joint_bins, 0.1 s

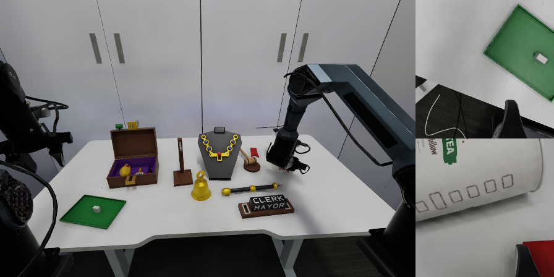R joints 14 151 -66 58 -51 -8, 455 -333 35, 64 -51 -57, -62 -78 0, 29. L joints 22 79 -32 -1 30 1, 229 402 222, 23 10 -97, 39 -92 -1, 49. Camera -175 34 505, 87 -5 -48, -6 -100 0

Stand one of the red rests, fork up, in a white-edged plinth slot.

128 128 128 128 128 129 0 128 128 128 128 128 128 127
